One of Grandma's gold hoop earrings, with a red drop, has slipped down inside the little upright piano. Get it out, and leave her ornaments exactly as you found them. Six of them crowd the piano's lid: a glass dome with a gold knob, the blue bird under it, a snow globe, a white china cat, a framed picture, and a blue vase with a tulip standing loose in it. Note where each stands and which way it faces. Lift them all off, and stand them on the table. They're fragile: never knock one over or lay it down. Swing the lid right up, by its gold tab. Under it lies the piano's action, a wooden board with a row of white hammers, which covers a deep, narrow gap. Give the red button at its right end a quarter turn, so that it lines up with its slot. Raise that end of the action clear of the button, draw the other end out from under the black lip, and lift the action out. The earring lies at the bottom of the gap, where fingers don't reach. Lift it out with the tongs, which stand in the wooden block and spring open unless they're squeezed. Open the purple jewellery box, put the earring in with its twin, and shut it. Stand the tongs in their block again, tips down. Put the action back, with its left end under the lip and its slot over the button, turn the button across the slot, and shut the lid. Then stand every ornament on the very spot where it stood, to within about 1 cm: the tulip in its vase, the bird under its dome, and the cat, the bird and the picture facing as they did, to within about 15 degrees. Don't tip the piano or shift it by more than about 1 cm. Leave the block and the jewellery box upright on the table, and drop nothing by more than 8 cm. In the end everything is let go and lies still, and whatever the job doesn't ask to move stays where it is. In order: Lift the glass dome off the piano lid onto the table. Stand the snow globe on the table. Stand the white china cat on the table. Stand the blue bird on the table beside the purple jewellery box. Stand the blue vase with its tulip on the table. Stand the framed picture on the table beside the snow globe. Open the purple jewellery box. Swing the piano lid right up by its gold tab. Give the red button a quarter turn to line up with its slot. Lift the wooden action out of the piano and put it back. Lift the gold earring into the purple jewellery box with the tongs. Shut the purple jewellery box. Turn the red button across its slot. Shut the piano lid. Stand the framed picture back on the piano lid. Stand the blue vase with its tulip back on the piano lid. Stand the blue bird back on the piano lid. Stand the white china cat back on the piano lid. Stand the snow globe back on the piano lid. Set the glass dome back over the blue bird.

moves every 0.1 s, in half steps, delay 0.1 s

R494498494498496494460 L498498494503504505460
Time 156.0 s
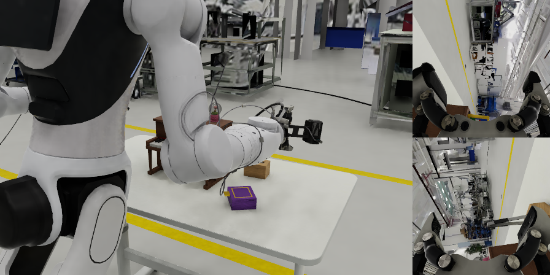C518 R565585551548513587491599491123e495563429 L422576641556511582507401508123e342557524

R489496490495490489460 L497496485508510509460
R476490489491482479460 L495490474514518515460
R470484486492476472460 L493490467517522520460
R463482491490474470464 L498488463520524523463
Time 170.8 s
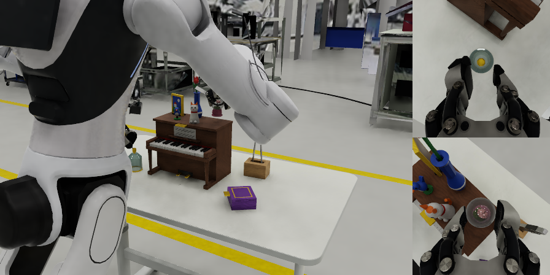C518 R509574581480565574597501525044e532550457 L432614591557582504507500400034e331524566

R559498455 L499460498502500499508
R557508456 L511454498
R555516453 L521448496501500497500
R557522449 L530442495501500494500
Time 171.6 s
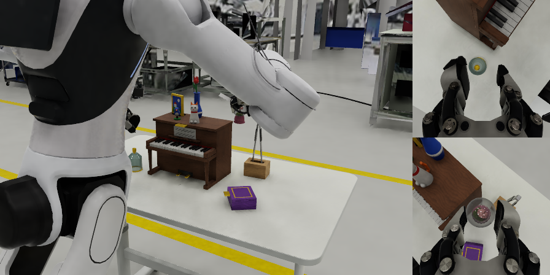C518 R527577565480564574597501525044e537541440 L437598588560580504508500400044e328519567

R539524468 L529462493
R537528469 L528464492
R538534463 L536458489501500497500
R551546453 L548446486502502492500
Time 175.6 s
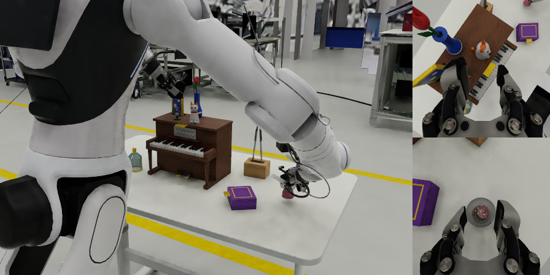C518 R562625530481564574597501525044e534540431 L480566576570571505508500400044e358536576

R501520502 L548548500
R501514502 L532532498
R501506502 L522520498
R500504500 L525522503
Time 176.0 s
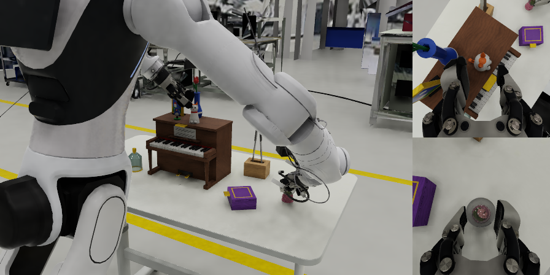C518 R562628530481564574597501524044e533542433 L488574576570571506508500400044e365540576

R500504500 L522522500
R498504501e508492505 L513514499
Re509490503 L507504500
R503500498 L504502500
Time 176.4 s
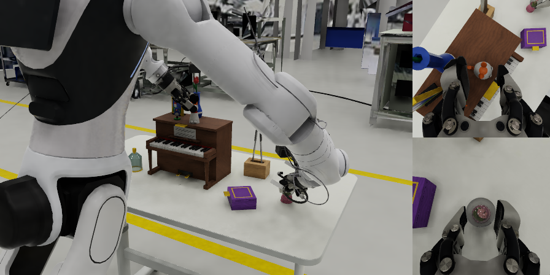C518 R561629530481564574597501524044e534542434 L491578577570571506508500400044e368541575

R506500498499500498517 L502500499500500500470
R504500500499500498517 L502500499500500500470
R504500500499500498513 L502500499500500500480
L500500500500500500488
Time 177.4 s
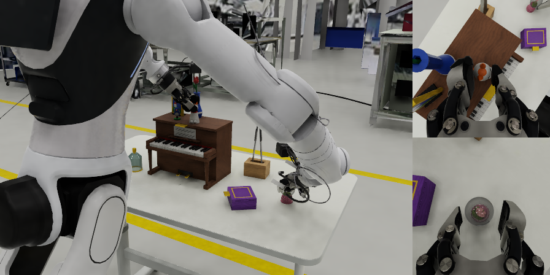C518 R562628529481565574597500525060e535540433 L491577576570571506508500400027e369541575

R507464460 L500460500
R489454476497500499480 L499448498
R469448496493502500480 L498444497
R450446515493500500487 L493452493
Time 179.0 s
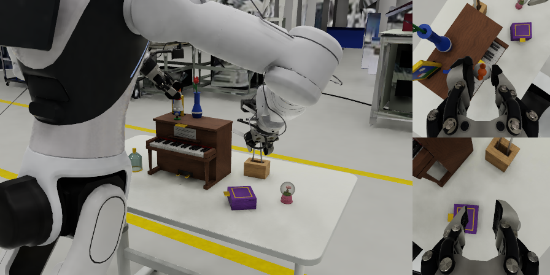C518 R536599538488576564598501518040e541522424 L477566568570571506508501400027e356537575

R452468533496502500500 L462532486
R437456543497500502500 L455542482
R457470530 L470528486
R456470531500500500500 L471532488
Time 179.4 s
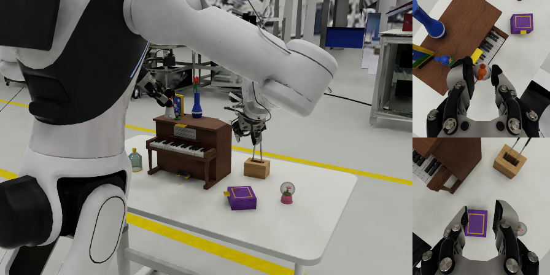C518 R528593543489579561599501517040e540528428 L471571566570571506508501400027e348536572

R450470533494504499500 L468538487
R435460542497502502500 L459548484
R456470531 L472532490
R456472531498500501500 L472534490
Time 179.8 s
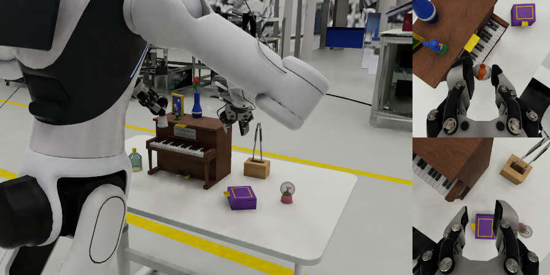C518 R519588549490581558599501515040e538536435 L465578564570571506508501400027e342534569

R451472534494502499500 L472540490
R434460545498500501500 L462552486
R454472532 L473536491
R453472530498498501500 L474538493
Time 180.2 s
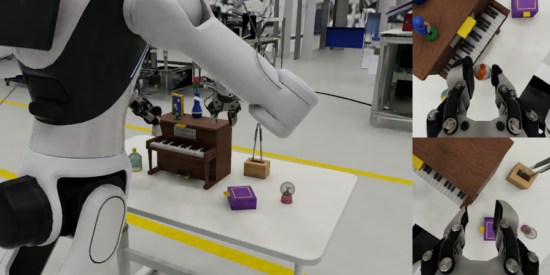C518 R510583554492583555599501513040e537543445 L460585562570571506508501400027e337533566

R448472534493502500500 L476544492
R436464544496500500500 L467558490
R454476532e509492561 L476538492
R456478531498500501500e512480563 L477538494
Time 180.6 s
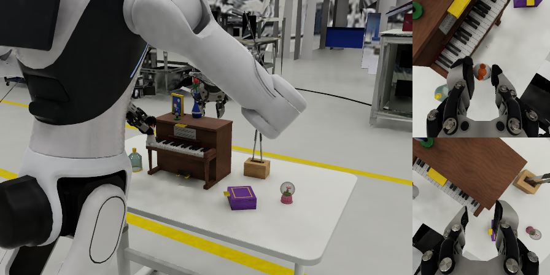C518 R501578560493585552599501512040e535547458 L455593561570571506508501400027e334532564

R457478533493502497500 L480546494
R439468542494500499500 L471560492
R456476531 L480540494e489506483
R454478532497500499500e505466566 L482540495e494510483
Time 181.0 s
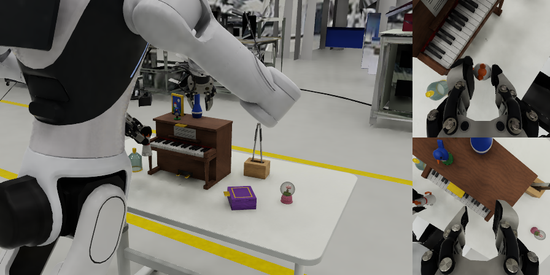C518 R492573566494588548599501510040e535544473 L451602560570571506508501400027e332532562

R449480535494502499500e506454582 L487548494
R447474539495500496500 L483554492
R459482529 L487540492
R465488527497500499500 L492534495
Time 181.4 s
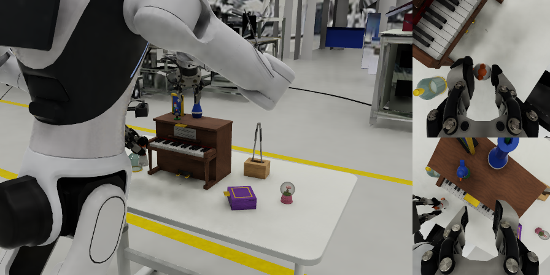C518 R483570572496589545600500508040e534538486 L449611559570571506508501400027e332534560

R470496524e496464545 L495534496
R472494523497500499500 L494534494
R480496517 L496526493
R480496513 L497522495
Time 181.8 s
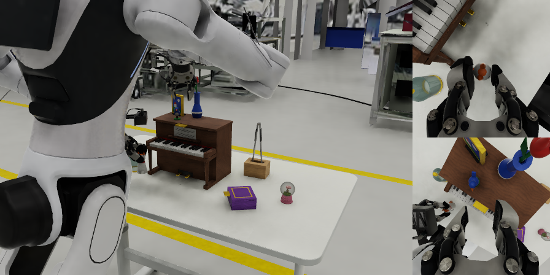C518 R478569577496590543600500507040e533533494 L447617559570571506508501400027e333536558

R483498511497500499500e504464524 L498518497
R488498508e511456521 L498512497
R499500510 L500510496
R497508509 L500512496
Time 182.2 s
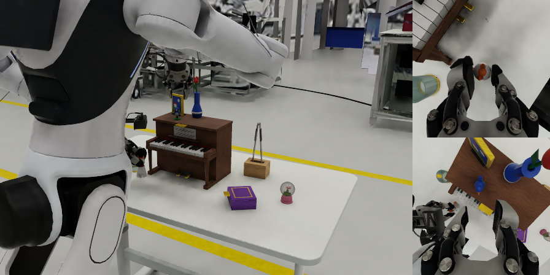C518 R475568579497591542600500507040e533528498 L447620559570571506508501400027e333537558

R492512510 L500516496
R493510507e504476509 L500512496
R495506503e507474507 L500506496
R507498503 L500502496
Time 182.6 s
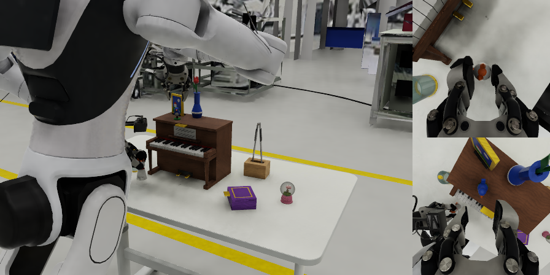C518 R474570580496591542600501508040e533526500 L447622559570571506508501400027e334538557

hold
hold
hold
hold
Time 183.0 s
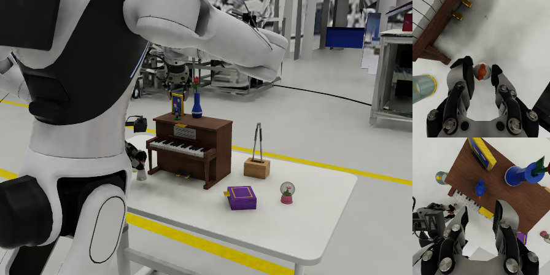C518 R475570580497591542600500507040e533525500 L447622558570571506508500400027e334539557

hold
R498516508 L500506500
R498530516 L500512500
R494552520 L499518498
R493564526e480518510 L499520498
R494546516e488508510 L500514500
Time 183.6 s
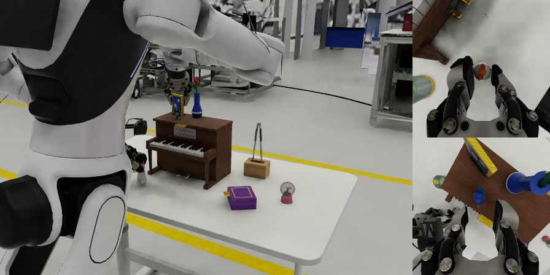C518 R474577584497590543600500507040e531527501 L447625558570571506508500400027e334539557

R498532511 L500508500
R495530515 L500504500
R497530509 L500504500
R496522505
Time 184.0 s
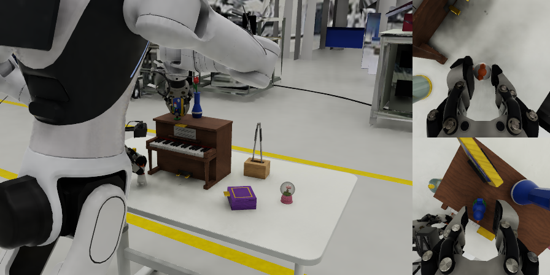C518 R474583587497591542600500507040e529529502 L447626558570571506508500400027e335540557

R495510503
R496506500
R496504500498498501469 L500502500499502498519
R497504499498500501469 L500502500499502498519
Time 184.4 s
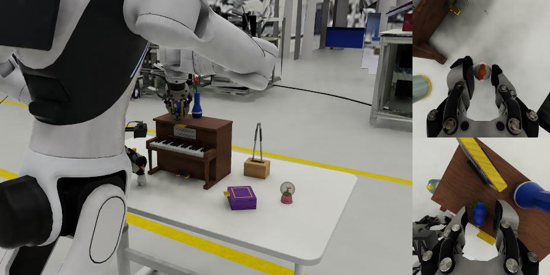C518 R474586588497591542600500507034e528530502 L447627558570571505507500400028e335540557

R497502499500500500481 L499502503500500500514
R497500499500500500489
R497500499500500500489
R497500499500500500489
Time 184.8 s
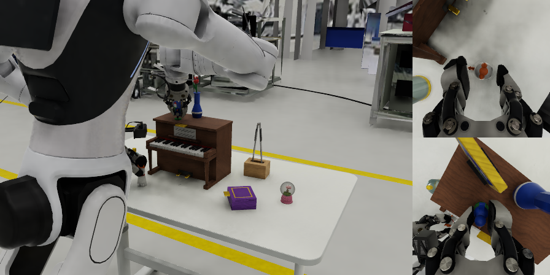C518 R474586588497591542600500507021e528530502 L447627558570571505507500400044e335540557

hold
R500488500 L493494500
R500476500 L487486499
R497456492 L476474499
R496444483 L467466500
R501456461 L473460506501500502496
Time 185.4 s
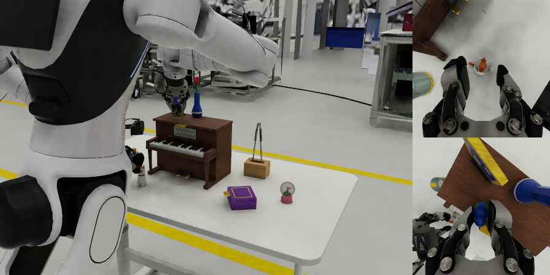C518 R473581586497591541600500507021e529528502 L444623558571571505507500400044e332537557

R508472442 L483454511501502502500
R508488454 L494466509
R515502452e530486469 L504462517503504501500
R521512441e536490456 L509452521501506502500
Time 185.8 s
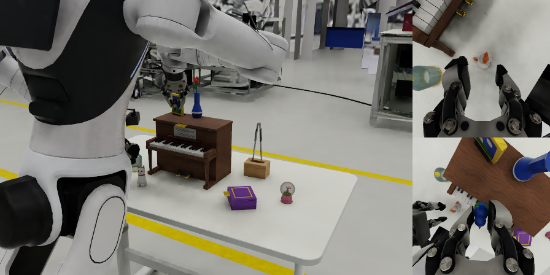C518 R473576576496591542600501507021e535526498 L441616559570571504506500400041e329531559

R528518432 L515442531503508501500
R529524434 L517444530503508501500
R529530434 L521442532503506501500
R531532434 L521440532503506501500
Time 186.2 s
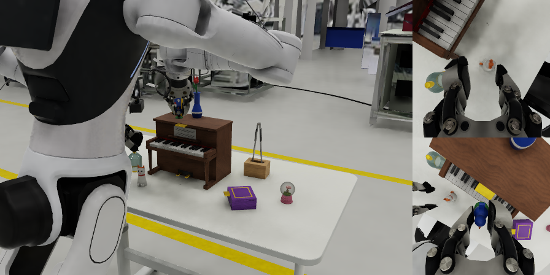C518 R477579564497591542600500508021e541525488 L444606563569572500500500400041e328527562

R521520458 L514460522
R522522460 L515464524502504499500
R528528451 L518456524499506503500
R533538436 L526442536503506501500
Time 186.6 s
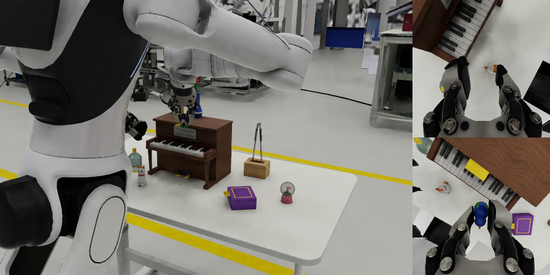C518 R482584555497591542600500508021e544527477 L447598567568573497497499400041e329525564

R521526458e505516445 L519460521
R522526460e502516441 L519464521502506499500
R526532452 L521458522501508502500
R535540439 L531444537503506501500
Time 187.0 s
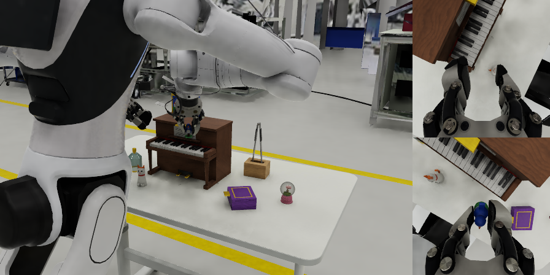C518 R486590546496591542600500508021e546529465 L451590572567574494492500400041e332524567

R524526460 L520464523
R524528460 L522466526502504499500
R528534455 L525462527501506502500
R535544439 L534448538502506499500
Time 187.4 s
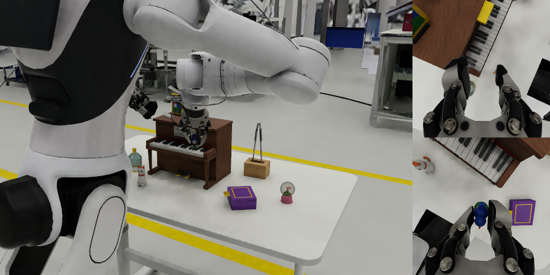C518 R491596537496590543600500508021e547528454 L455582576566575492488500401041e335525570

R523528459 L522466524
R524530460 L524468525503502501500e524512511
R528536455 L527462528501506502500
R537546440e493478438 L537450535502506499500
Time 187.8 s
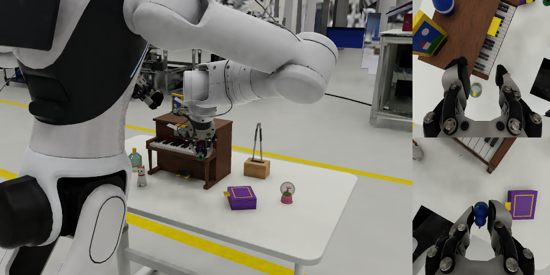C518 R496602529496590543600501508021e547524444 L460575581565575489484500401041e341527574

R527530461 L524468525
R528530463 L527470523502504499500
R531536459 L531468530500506500500
R540548443 L541460538500506500500
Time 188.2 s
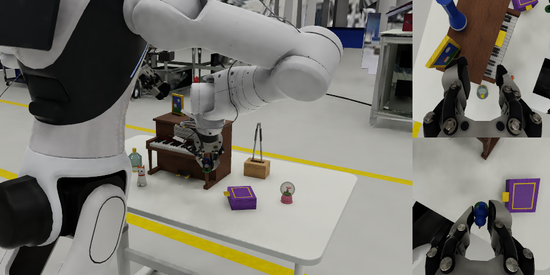C518 R501608521496590543600501508021e546521436 L465568586564576487481500402041e348528577

R527532461 L526474526
R527532461 L530480524502504499500
R531540459 L535484528501506502500
R537548447 L541478531501506502500
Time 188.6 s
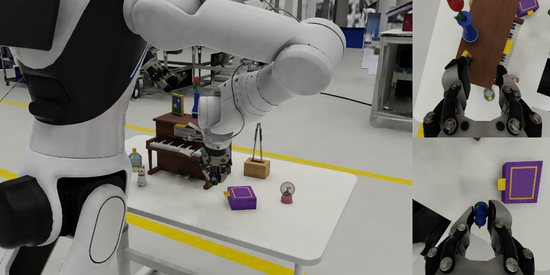C518 R506615514496590543600501508021e545517430 L471563592563576485477500403041e356528581

R527532461 L527484520
R523528469 L522496512
R520530475 L519504507
R520530473 L518506505500502500500
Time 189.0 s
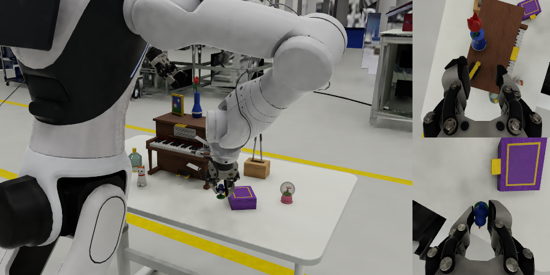C518 R510622507496591542600501507021e545515428 L477561596563576484475500403041e363527584

R516524477 L513504506
R516520480 L512502507501502502500
R514516484 L510502505
R510512486 L507502503
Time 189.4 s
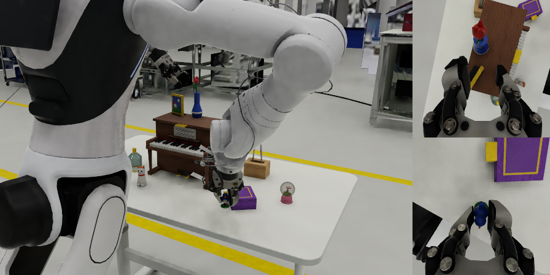C518 R513627503496591542600501507021e544515427 L480562596562577483474500404041e366528584

R508510490 L506504501
R507512493 L506506501
R507514493 L507508500
R505514492 L507508500
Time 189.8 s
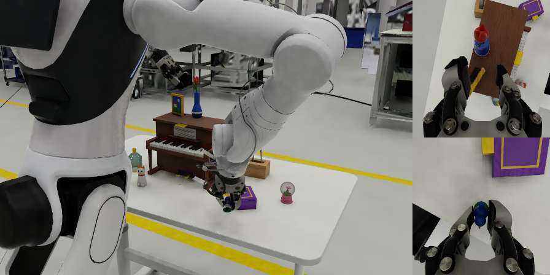C518 R514629501497591542600500507021e544515427 L481563597562577483473500404041e368528584

R502510496 L504506500
R502504499
hold
hold
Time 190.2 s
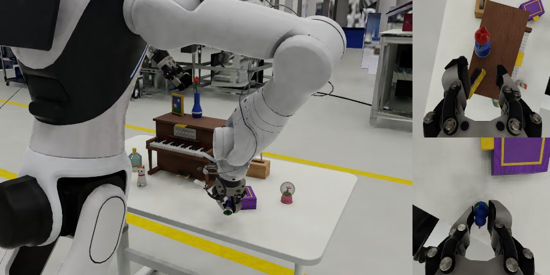C518 R515630501497591542600500507021e544516427 L482564597562577483473501404041e369528584

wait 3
R502506499 L512512497
R502512499 L524524494500502500500
R499518498 L537540488
R497520499 L543550486
R497514499 L530536488
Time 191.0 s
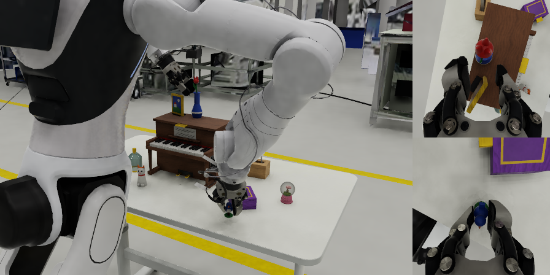C518 R515633501497591542600500507021e544517428 L488569596562577483473501404041e373530583

R497508499 L521526491
R497506499 L521524496
R497506499 L519524492
R498504501 L513516494
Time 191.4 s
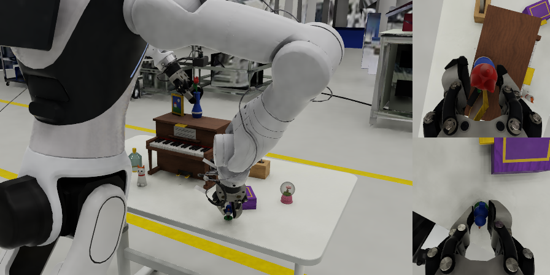C518 R515634501497591542600500507021e544519429 L492575594562577483473501404041e378533582

L506508498
L503504498
R500500500500498500520 L502502499500500500469
R500500500500498500520 L500500500500500500469
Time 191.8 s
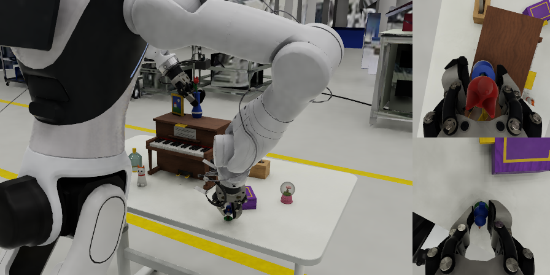C518 R515635501497591542600500507023e544519429 L494577593562577483472501404035e379534582

R502502499500500500514 L498500501500500500480
R502500499 L500500500500500500488
L500500500500500500488
L498500501500500500488
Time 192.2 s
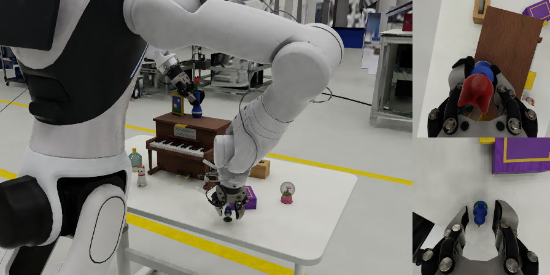C518 R515635501497591542600500508039e544519429 L494577593562577483472501404022e379534582

hold
R498488494 L500494500
R500476488 L500488500
R505460485 L499472503
R506450484 L500458504
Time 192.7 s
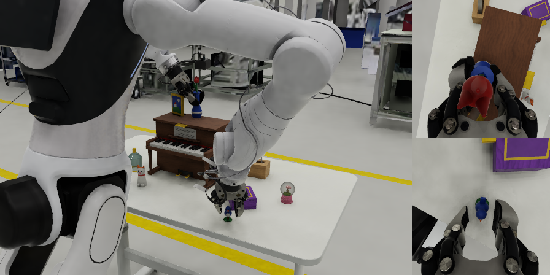C518 R514633500496591542600501508039e544517428 L494577593561577482472500404022e379534582

R512444511500498500488 L503458508
R516442540500494500488 L501464509500498500490
R517452544503494498492 L499474510
R513456549504492500500 L499480520501494497490
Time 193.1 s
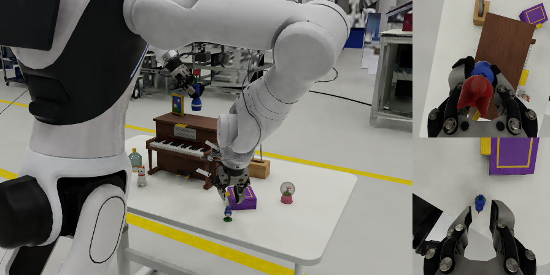C518 R516621502495591541599501510028e544510424 L494570594561577482473499404022e380531583

R509456554503490501500 L496486531502492499490
R510450567504490500500 L495488537502492499490
R504464550504492500500 L496490527500494500490
R502464551504492500500 L494496535500492500490
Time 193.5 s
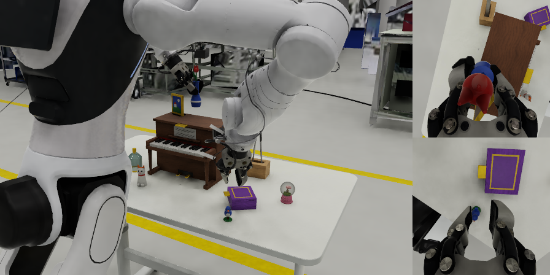C518 R517613511492591541599502517028e545509425 L493568599562577485477500403022e379530584

R498460556503490501500 L490498547502490499490
R496450572504488500500 L486500556502486499490
R498464552504492500500 L491498541500490500490
R495464551504492500500 L490502540500490500490
